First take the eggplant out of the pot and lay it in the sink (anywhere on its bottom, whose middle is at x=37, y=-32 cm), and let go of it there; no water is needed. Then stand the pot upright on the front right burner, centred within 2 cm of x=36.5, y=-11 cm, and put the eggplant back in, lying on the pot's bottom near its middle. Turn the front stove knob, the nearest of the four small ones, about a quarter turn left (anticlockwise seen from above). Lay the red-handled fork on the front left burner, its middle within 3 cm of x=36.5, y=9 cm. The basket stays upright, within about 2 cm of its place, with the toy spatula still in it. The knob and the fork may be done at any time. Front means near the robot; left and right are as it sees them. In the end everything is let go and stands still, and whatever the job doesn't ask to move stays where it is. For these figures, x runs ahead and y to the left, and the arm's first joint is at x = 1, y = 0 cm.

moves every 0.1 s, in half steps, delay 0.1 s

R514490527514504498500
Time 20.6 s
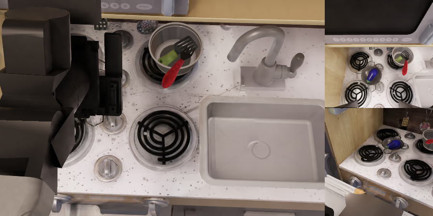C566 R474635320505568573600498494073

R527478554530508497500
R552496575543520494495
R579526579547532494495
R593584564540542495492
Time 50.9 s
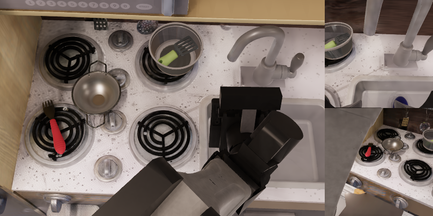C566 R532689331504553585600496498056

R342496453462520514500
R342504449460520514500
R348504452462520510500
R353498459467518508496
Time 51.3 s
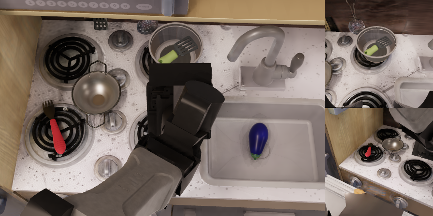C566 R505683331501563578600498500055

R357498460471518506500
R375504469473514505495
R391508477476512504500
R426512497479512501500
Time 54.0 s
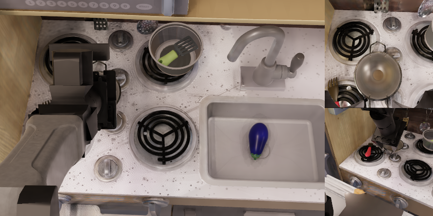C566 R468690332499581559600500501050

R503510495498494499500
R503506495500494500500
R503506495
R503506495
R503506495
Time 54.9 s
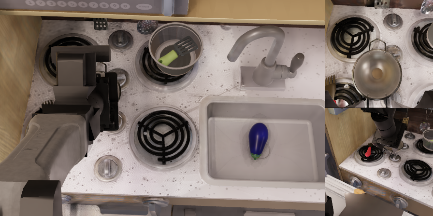C566 R469691331498582557600500503050

hold
R500498504
R500496504
hold
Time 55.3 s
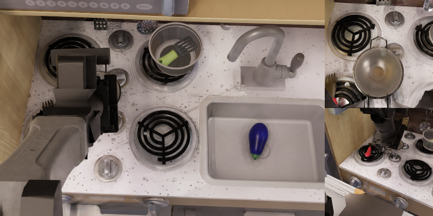C566 R469692331498582557600500504050

hold
hold
hold
R500500500500500500460
R500500500500500500460
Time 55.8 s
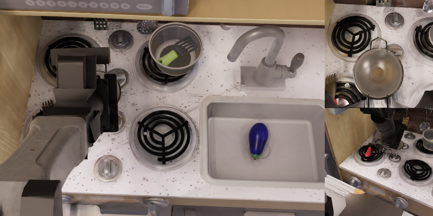C566 R469691331498582558600500504043

R500500500500500500464
R500498500500500500468
R498488499502498501468
R496476498503496499468
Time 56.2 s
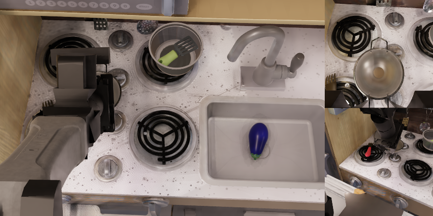C566 R469691331498582558600500504033

R520452483507496499490
R543428468512496499490
R586424442510506498490
R616436428506514496490
R616472419500516496490
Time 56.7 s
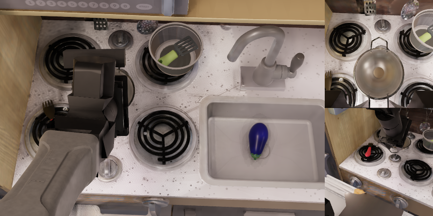C566 R479683327500577563600500500033

R602500415495514497490
R568522422488508501490
R544528433487504505490
R517522457488498505490
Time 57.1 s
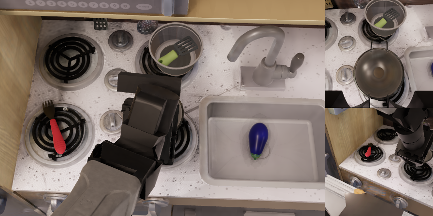C566 R497683315510578561599498487033

R501518476490496506490
R490512488493494505490
R489510490494496504490
R491508491494496504490
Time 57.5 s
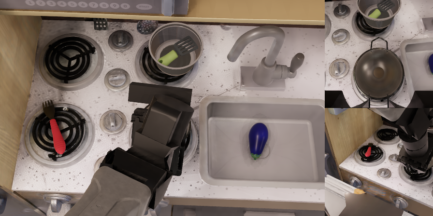C566 R499685312509580559599499486033

R491508491494498504490
R491508491494498504490
R491508491494498504490
R491506491494498504490
R494504495
R496500498
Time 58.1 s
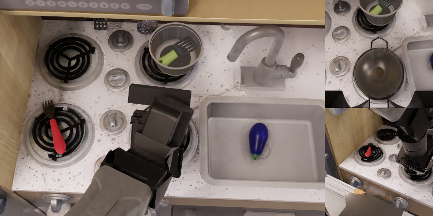C566 R499686311507581558599500487033

hold
R500496504
R501496503
R503496504
R503496504
R501496503
R501496503
R503496504
R503496504
R503496504501500498520
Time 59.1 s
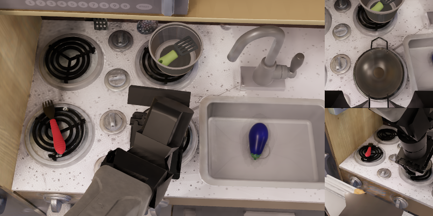C566 R498687310507582557599501487033

R502496505501500498520
R503496504501500498519
R503498504
hold
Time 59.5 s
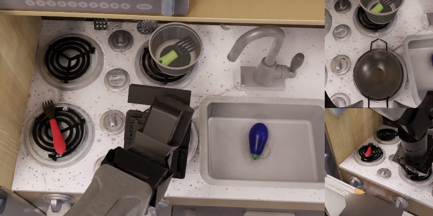C566 R498686310507582557599501487052

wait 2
R499490502504498497500
R498478504508494497500
R524454519517492493500
R548430535528492489500
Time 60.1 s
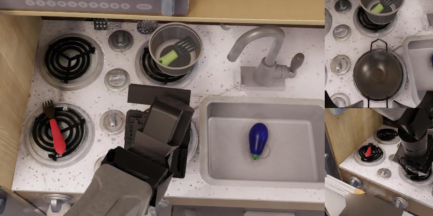C566 R498686311506582557599500489052

R599434544530500488505
R641448549530508488505
R659492545524510492506
R654534540518508495500
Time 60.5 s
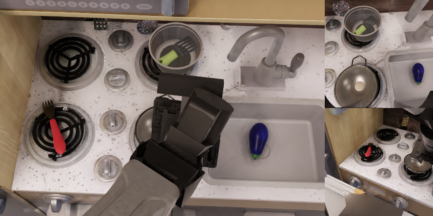C566 R515679316512575565599498485056

R636558532513506500505
R631558533514504498500
R624544539516504495505
R617532542516504490500
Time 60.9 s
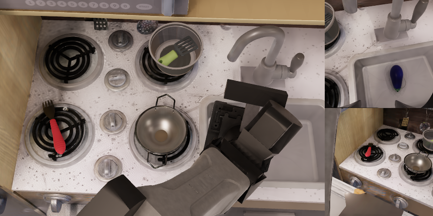C566 R537691318514575565597502477061

R578530545514500489500
R547534545511498492500
R518530536509496495500
R511524528506496496500
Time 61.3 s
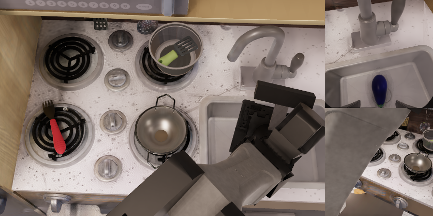C566 R548699322517573566597501475063

R507506521508498497500
R509494522509498495500
R508490520509498495500
R506490519509498495500
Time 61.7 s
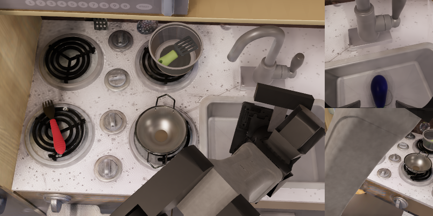C566 R549702323516573566597501475063

R505492516506498496500
R505494516506498496500
R505494513506498496500
R502498510
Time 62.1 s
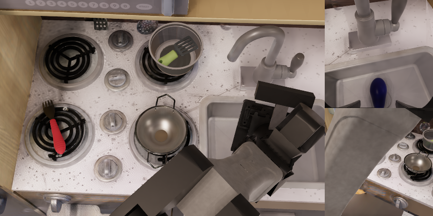C566 R549701325517572568597500476063

R500500504
R497504501
R496506498
R496506496
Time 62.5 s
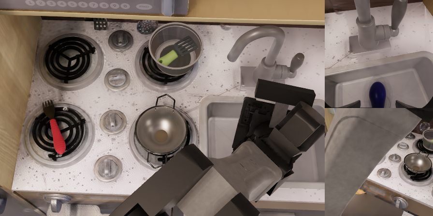C566 R550700326517570570597499477063

R496504496
R496502496
R497502496
R497502496
R497502496
R497502496
R501510503
R505516509500500500500
R506532519
R511542528
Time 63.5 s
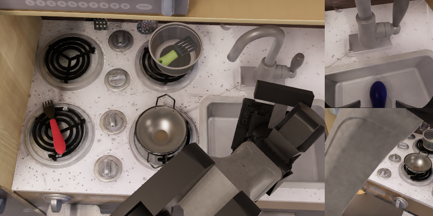C566 R549702326516571569597500477063

R514540534501498498500
R521530535
R524514532504500496500
R522506527505500494500
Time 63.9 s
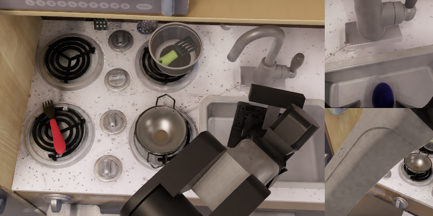C566 R548712328513573567598502479063

R521496521505502494500
R517492515504502496500
R515488514504502496500
R516488512504502496500
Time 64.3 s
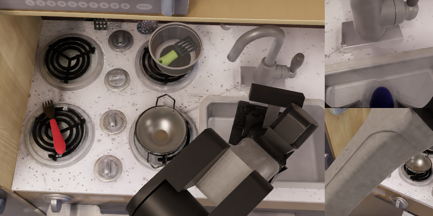C566 R549713330513572568598502479063

R516488512504502496500
R516490512
R513490511
R508496506
hold
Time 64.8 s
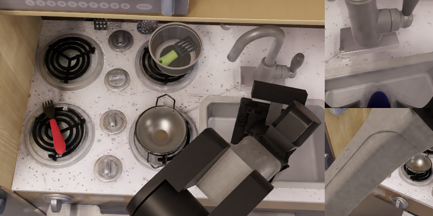C566 R551712331515570569598500479063

hold
hold
hold
hold
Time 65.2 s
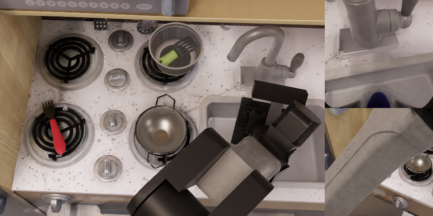C566 R551712332515570570598500479063

hold
R503500499498500499460
R503500499498500499460
R501500498498500499460
R499502497497500501466
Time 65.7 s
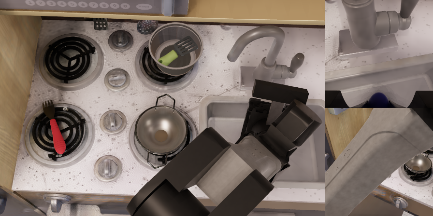C566 R551711332515570570598500479034

R497502496497500501468
R497502496497500501468
R497502496497500501468
R496502496
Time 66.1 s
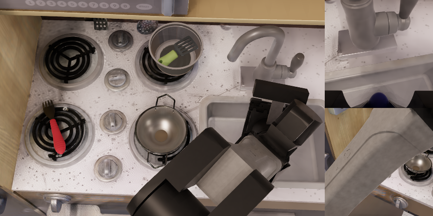C566 R552711332516570570598500478033

R496502496
R497502496
R497502496
R499484497503500499490
R501468498505502494490
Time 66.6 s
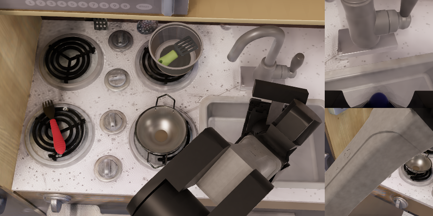C566 R551712332516571569598500478033

R482440482503504495490
R463414466503506495490
R417390446496506498490
R385378439492506503490
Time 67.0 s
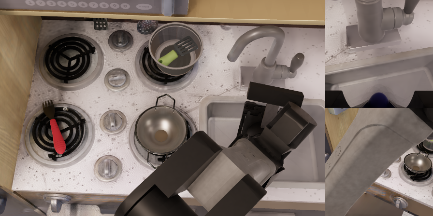C566 R547707327516572567597499477033

R364382433485506508490
R357394429481508511490
R362406441484512510490
R363416452485512508490
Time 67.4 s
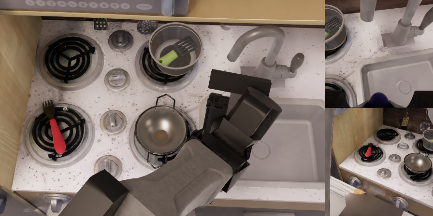C566 R527687321516575564598498478033

R373450491488508507490
R383484520489504508490
R413520531492504507490
R445532535495504506490
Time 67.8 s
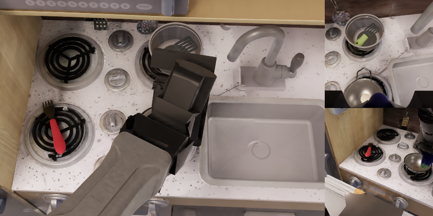C566 R506677324513577562598499482033

R479542530496506503490
R500542527499508502490
R510528525505508498490
R512518526508506497490
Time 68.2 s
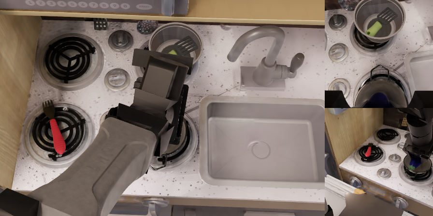C566 R499687325510583555598501482033

R510502525511504496490
R507496521510504498490
R506492519510504498490
R507492517510504498490
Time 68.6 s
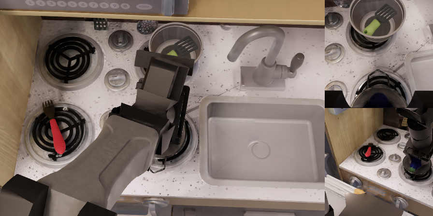C566 R500689326511583554598500481033

R507492517510502498490
R505492518510502498490
R505494513509502500490
R503496508506502501490
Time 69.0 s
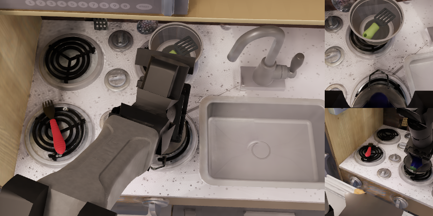C566 R500688327512582556598500480033

hold
hold
R498504495
R496504494
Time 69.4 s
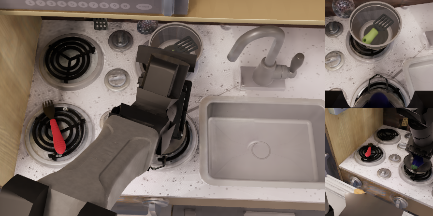C566 R501687329512580558598500479033

R496504494
R496504494
R499504493
R498504495
R497502496
hold
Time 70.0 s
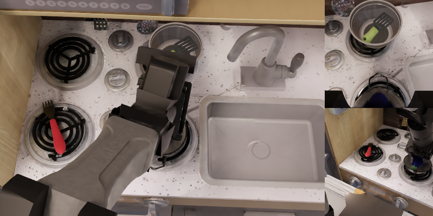C566 R501688328512581558598500479033

hold
R499500497500500500517
R501500498500500500517
R500500500500500500516
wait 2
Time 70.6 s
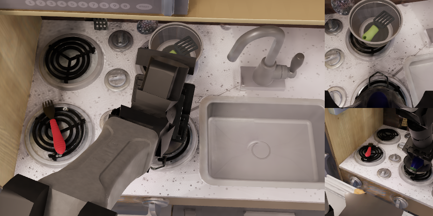C566 R501688328512581558598500479049

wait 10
R494494481492500503500
R484490461487500505500
R475466425478506509500
R466438396473512509500
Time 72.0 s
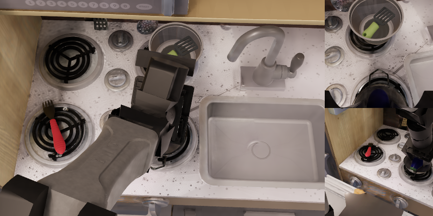C566 R500688325511583555598501479049

R458422381470526512500
R449426372463536515500
R425474407453536519505
R406512447446532520505
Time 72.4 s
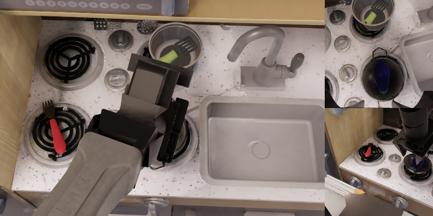C566 R494676313511588546595504469049

R402550478446524520505
R410578487447522516500
R444582483457520510500
R470572488469518505500
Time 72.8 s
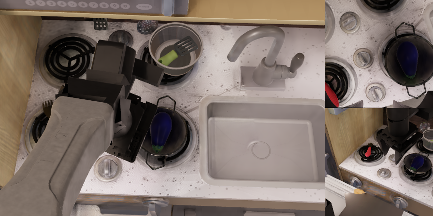C566 R478684311505597523592505461053

R491556491481512502500
R498548495489508499500
R502538496495504497500
R503536495495504497500
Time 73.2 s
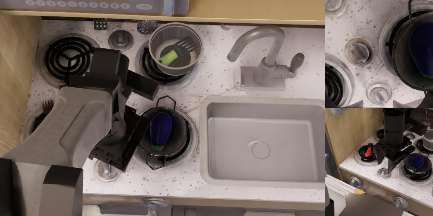C566 R475693309503599512590503456053

R503528490495502497500
R504522488495502497500
R503516490
R503514490
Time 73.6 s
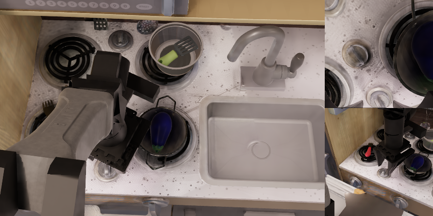C566 R475695309503599511589503455053

R504514491
R503514490
R502512492
R503510495
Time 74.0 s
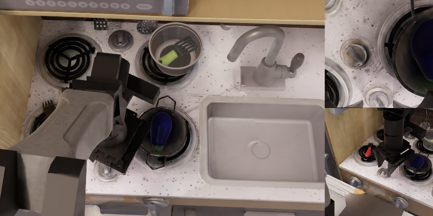C566 R475696308503599511589502455053

R501504498
hold
hold
hold
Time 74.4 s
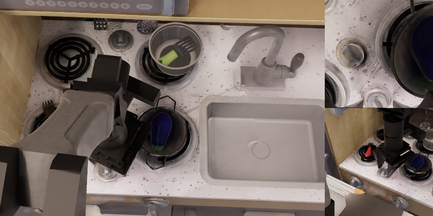C566 R475697308504599509589501454053

R499500502500500500460
R499500502500500500460
R500500500500500500460
R503500499498498499468
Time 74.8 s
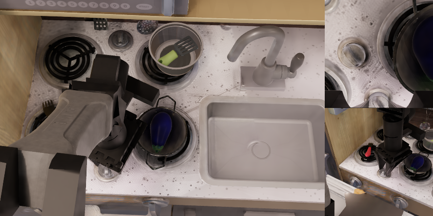C566 R475697308504599510589501454033

R503500499498498499468
R503500499498498499468
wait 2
R505500498498474499490
R508500497498450499490
R507500499498426499490
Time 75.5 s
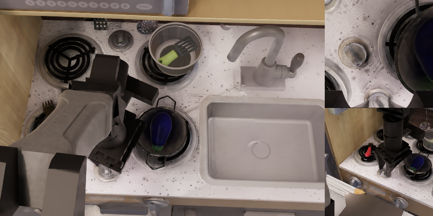C566 R475697308503599510591501458033

R507500499498412499490
R504500500498404499490
R504500500498400499490
R504500502498398499490
